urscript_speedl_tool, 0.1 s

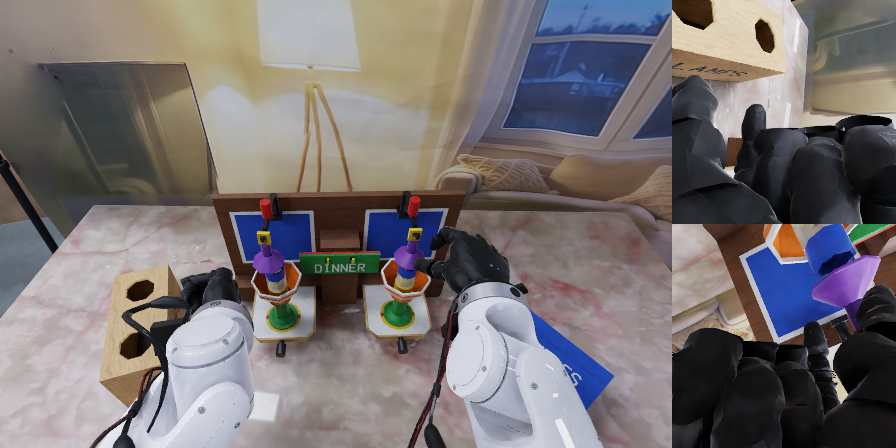R 154 451 388, -68 43 60, -67 -4 -74, 28, tips -16 -130 180, -13 -171 182, -18 -134 104, -4 -136 98, 14 -135 95. L -235 520 316, -59 81 1, 6 3 100, 28, tips 9 134 195, 10 173 183, 1 131 108, 14 131 99, 30 132 94. Camera 723, 0 70 71, 100 0 0

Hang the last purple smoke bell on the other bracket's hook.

speedl(in_tool([0.066, 0.017, -0.050, -0.28, -0.16, -0.05]), a=5) # right
rq_move(176) # right
set_thumb([0.000, 0.000, 0.000]) # right
set_index([0.000, 0.000, 0.000]) # right
set_middle([0.000, 0.000, 0.000]) # right
set_ring([0.000, 0.000, 0.000]) # right
set_little([0.000, 0.000, 0.000]) # right
speedl(in_tool([0.000, 0.000, 0.000, 0.00, 0.00, 0.00]), a=5) # left
rq_move(174) # left
set_thumb([0.000, 0.000, 0.000]) # left
set_index([0.000, 0.000, 0.000]) # left
set_middle([0.000, 0.000, 0.000]) # left
set_ring([0.000, 0.000, 0.000]) # left
set_little([0.000, 0.000, 0.000]) # left
